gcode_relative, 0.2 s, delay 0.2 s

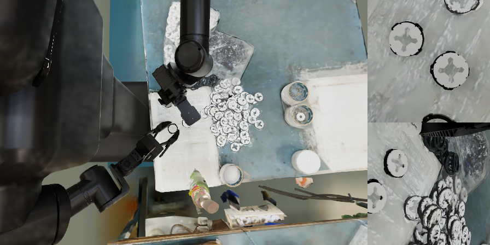R 200 -72 44, 63 59 -50, 68 -73 0, 37. L 207 36 62, 0 0 -100, -83 -56 0, 35. Camera 245 -121 837, 0 9 -100, 100 0 0

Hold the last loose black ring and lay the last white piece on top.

T1 G91 G1 X-3.9 Y16.0 Z-5.3 A0.0 B-0.1 C0.4 S25.7
T2 G91 G1 X-1.0 Y-5.9 Z2.5 A0.2 B0.1 C1.7 S24.4
